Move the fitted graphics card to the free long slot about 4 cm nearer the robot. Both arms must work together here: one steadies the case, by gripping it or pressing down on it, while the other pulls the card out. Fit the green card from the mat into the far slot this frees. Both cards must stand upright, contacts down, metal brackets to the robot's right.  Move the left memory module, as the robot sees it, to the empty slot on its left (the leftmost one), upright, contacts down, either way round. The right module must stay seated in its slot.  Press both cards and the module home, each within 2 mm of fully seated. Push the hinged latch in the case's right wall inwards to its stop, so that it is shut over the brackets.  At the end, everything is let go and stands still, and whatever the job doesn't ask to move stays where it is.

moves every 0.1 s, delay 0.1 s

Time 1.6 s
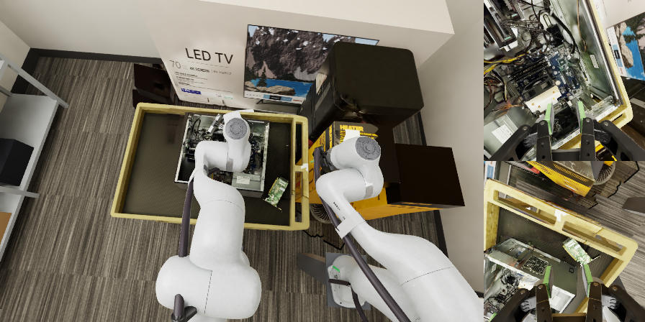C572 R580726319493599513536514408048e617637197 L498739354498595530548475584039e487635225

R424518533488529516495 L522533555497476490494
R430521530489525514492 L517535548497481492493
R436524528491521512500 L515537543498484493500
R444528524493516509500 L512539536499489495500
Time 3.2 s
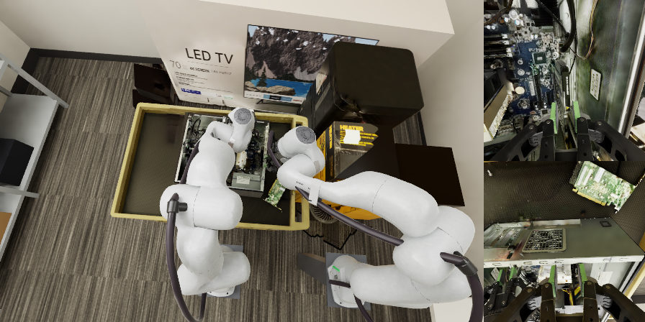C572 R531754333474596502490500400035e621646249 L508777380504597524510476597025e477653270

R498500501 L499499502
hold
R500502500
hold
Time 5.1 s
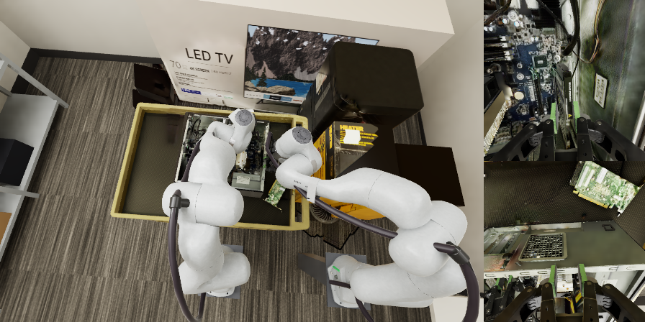C572 R531760333475597500490498400035e621648253 L508781380502597523510477597025e477655272

R503520496 L502505505
R503523496499500501500 L502505505
R504525495 L502505505
R504525495 L502504505
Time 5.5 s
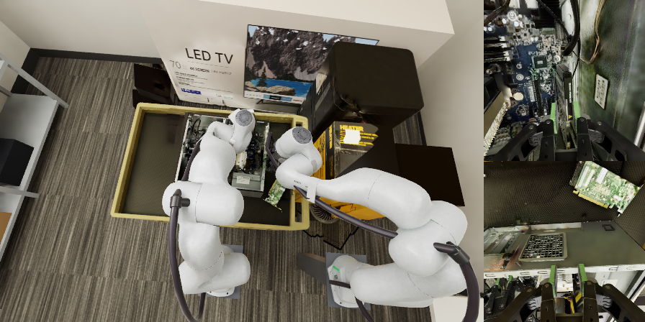C572 R531760333475597500490498400035e621648253 L507782380502597523510477597025e477655272

R504525495 L502504505
R504525495 L502504505
R504525495 L502504505
R504525495 L502504504
R504525495 L502503503
R504525495
R504525495
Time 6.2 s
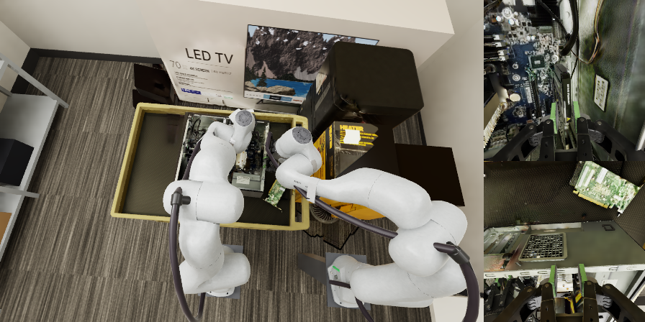C572 R531760333475597500490498400035e621648253 L508783381503597524510476597025e477656274

R504525495 L499497500
R504525495 L499497499
R504525495 L499498498
R504525495 L499498498
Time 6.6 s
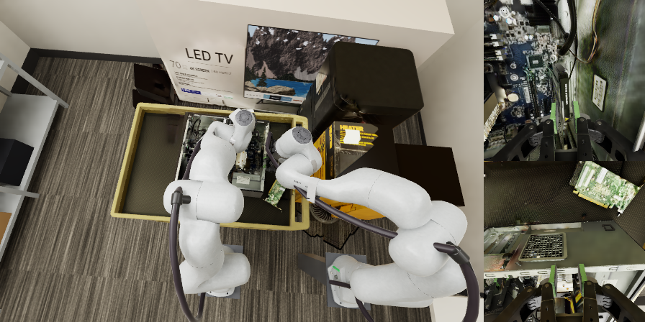C572 R531760333475597500490498400035e621648253 L508783382503597524510476597025e477656274

R504525495 L499498498
R504525495 L499498498
R504525495 L499498498
R504525495 L499498498
R504525495 L499498498
R504525495 L499499498
R504525495 L499499497
R504525495 L499499497
R504525495 L499499497
R504525495 L499500497
R504525495 L499500497
R504525495 L499501497
R504525495 L499501497
R504525495 L499501497
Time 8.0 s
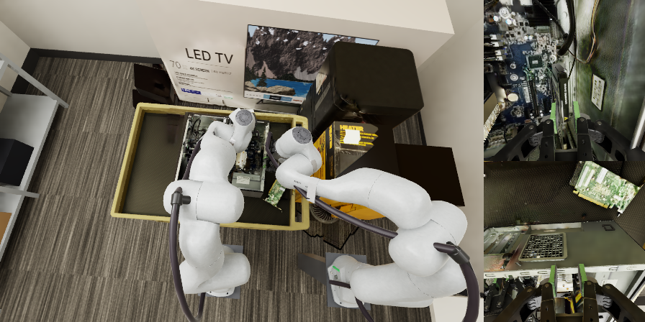C572 R531760333475597500490498400035e621648253 L508783382503597524510476596025e477656274

R504525495 L499500497497500501475
R504525495 L500499498496500501475
R504525495 L501499500496500501475
R504525495 L501500499497500500483
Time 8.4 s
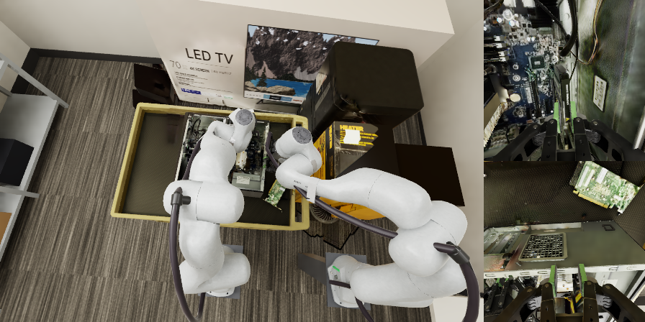C572 R531760333475597500490498400035e621648253 L508783381502597523510477597017e477656274

R504525495 L501501499497500500483
R504525495 L501501499497500500483
R504525495
R504525495
R504525495
R504525495
R504525495
R504525495
R504525495 L501497501
R504525495 L501493502499500500490
R504525495 L501489503
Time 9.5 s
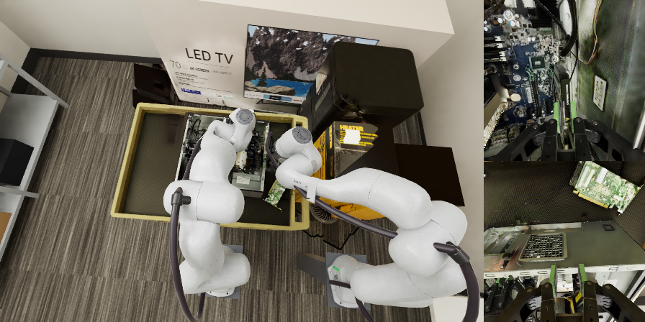C572 R531760333475597500490498400035e621648253 L508783381502597522510477597017e478656274

R504525495 L501485504501500500490
R504525495 L501481505
R504525495 L501477506502500501490
R504525495 L501474507503500501490
R504525495 L501470508504500501490
R504525495 L501471508504500501490
R504525495 L501477508504500500490
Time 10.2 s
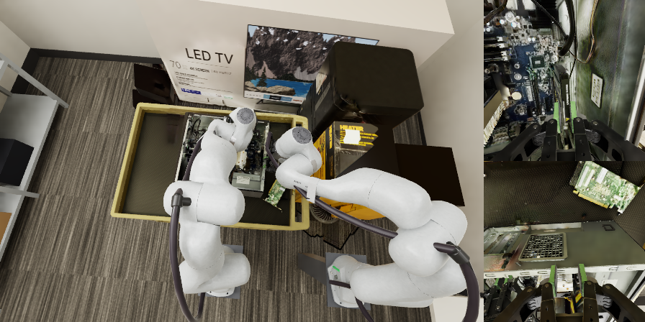C572 R531760333475597500490498400035e621648253 L508780381500597523511477597017e478655272

R504525495 L501486507
R504525495 L501496504
R504525495 L502501502
R504525495 L502501502
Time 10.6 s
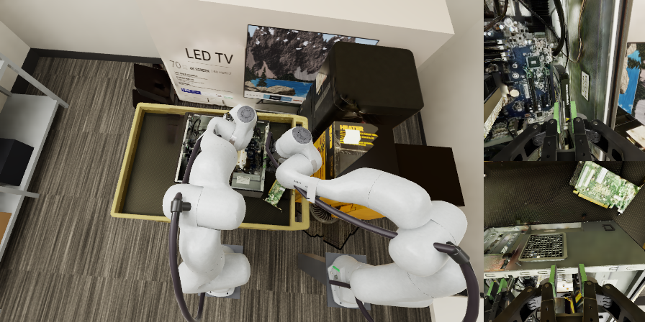C572 R531760333475597500490498400035e621648253 L507775383500597526511475596017e478653270

R504525495 L503501503
R504525495 L503500503
R504525495 L503500503
R504525495 L503500503
R504525495 L503500503
R504525495 L502500503
R504525495 L502500503
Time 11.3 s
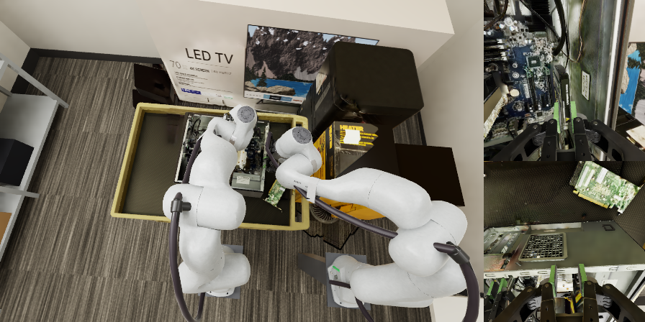C572 R531760333475597501490498400035e621648253 L508775383500597526511475596017e479653270

R504525495 L501501502
R504525495 L500501502
R504525495 L500501502
R504525495 L500501502
R504525495 L500501502
R504525495 L501501502
R504525495
R504525495
R504525495
R504525495
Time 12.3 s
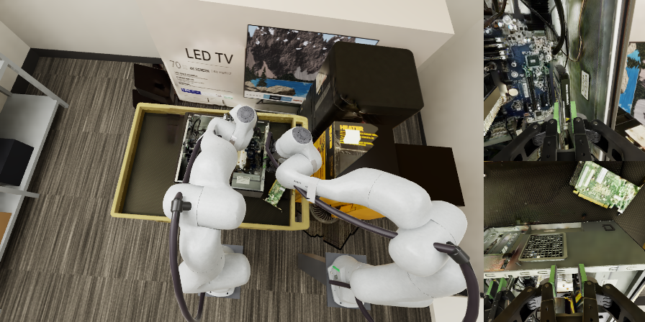C572 R531760333475597501490498400034e621648253 L508775383501597526510474596017e479653270

R504525495
R504525495 L499500492499500500490
R504525495 L497499483498500500490
R504525495 L496499476496500500490
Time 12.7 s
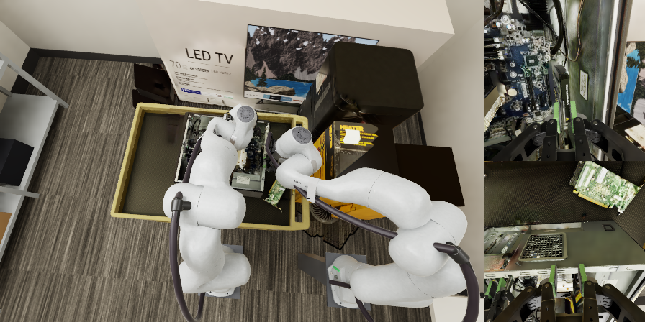C572 R531760333475597501490498400034e621648253 L508775384501597526511474596017e479653270

R504525495 L494499470496500500490
R504525495 L494497470496500501490
R504525495 L493495468496500501490
R504525495 L493494469497500501490
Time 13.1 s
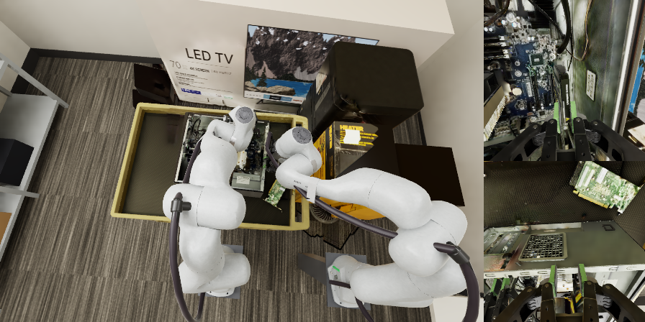C572 R531760333475597501490498400034e621648253 L508776381502597524510476597017e479653270

R504525495 L493494469497500501490
R504525495 L494494471497500501490
R504525495 L495497474
R504525495 L495499477
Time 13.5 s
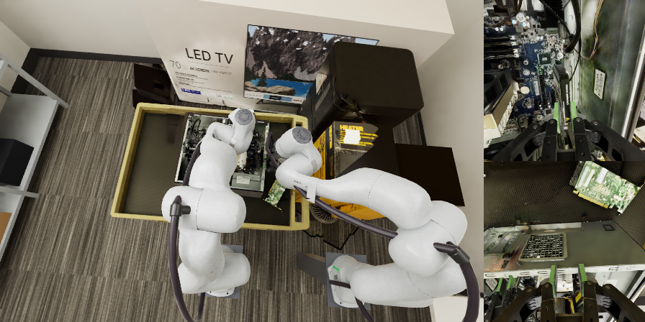C572 R531760333475597501490498400034e621648253 L508776377502597522511478597017e479651268

R504525495 L496502479
R504525495 L496501481
R504525495 L497499483
R504525495 L497497485
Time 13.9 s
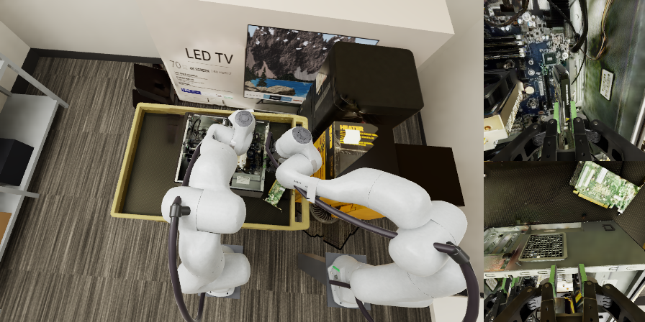C572 R531760333475597501490498400034e621648253 L507778375502598521511479597017e479651268

R504525495 L497496486
R504525495 L497496487
R504525495 L497496487
R504525495 L497495488
R504525495 L497495490
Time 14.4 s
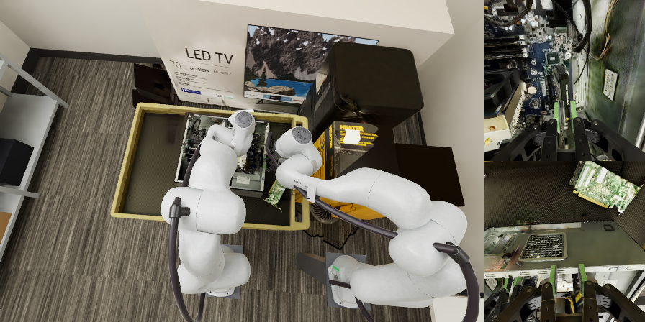C572 R531760333475597501490498400034e621648253 L507778373502598520511480597017e479650267

R504525495 L498496494
R504525495 L498498498
R504525495
R504525495 L500501503
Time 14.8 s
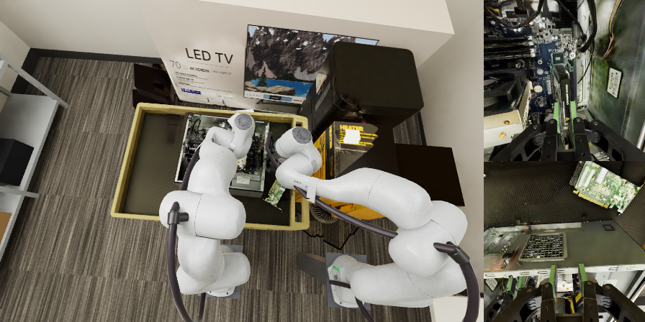C572 R531760333475597501490498400034e621648253 L507777371502598521511479597017e478649264

R504525495 L501502503
R504525495 L501502503
R504525495 L501502503
R504525495 L501505503
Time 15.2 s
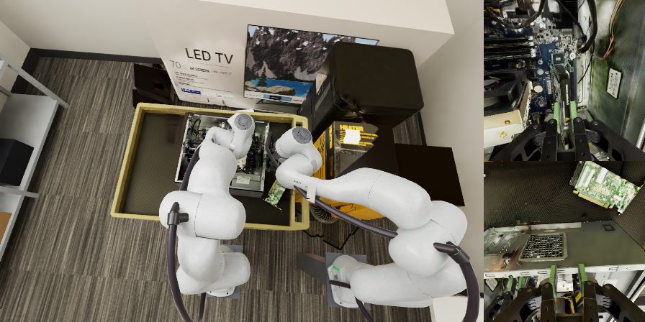C572 R531760333475597501490498400034e621648253 L506777371502598521511479597017e478649264

R504525495 L501508503
R504525495 L501510503
R504525495 L501510503
R504525495 L500508503
R504525495 L500506503
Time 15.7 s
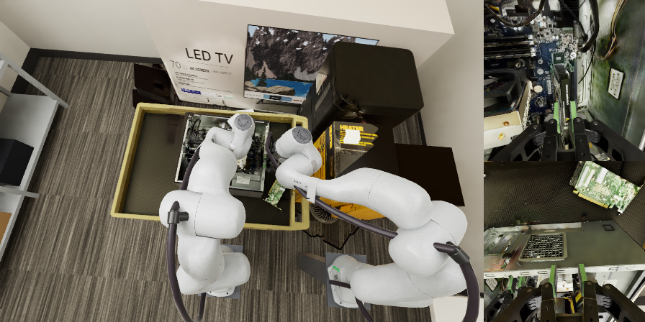C572 R531760333475597501490498400034e621648253 L507778371502598521510479597017e478649265

R504525495 L499505503
R504525495 L499504503
R504525495 L499504503
R504525495 L499504503
R504525495 L499503503
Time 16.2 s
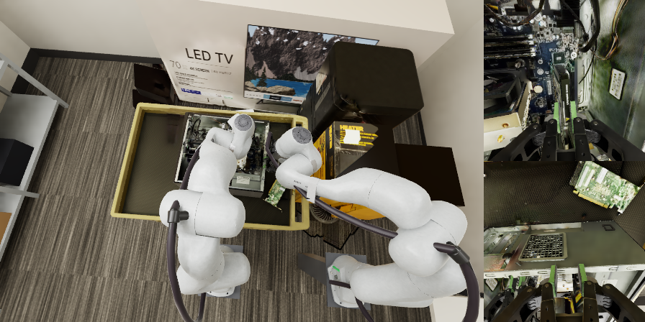C572 R531760333475597501490498400034e621648253 L507778371502598521510479597017e478649265

R504525495 L500502503
R504525495 L501501503
R504525495 L501500502
R504525495 L501500502
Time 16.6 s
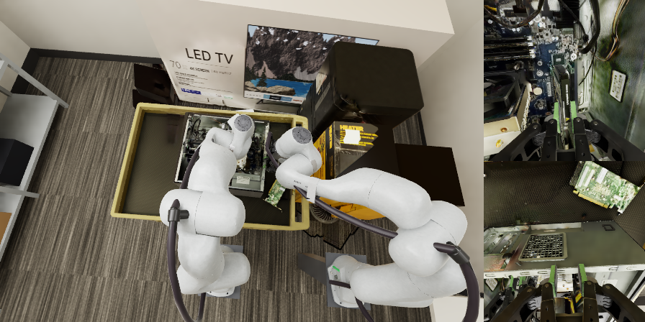C572 R531760333475597501490498400034e621648253 L506779371502598521511479597017e478650266

R504525495
R504525495
R504525495
R504525495 L500501500
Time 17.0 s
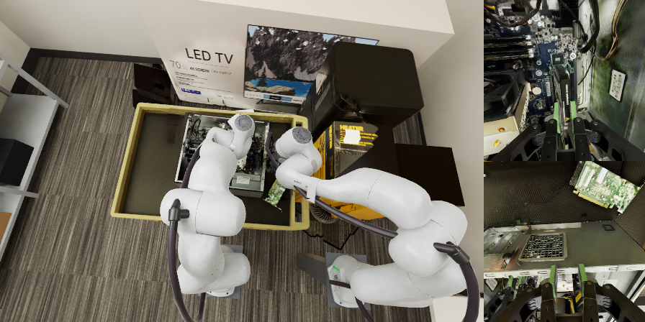C572 R531760333475597501490498400034e621648253 L507779371502598521511479597017e478650266

R504525495 L500503501
R504525495 L500504500
R504525495 L500506501
R504525495 L500507500
R504525495 L500508499
R504525495 L500509499499499500490
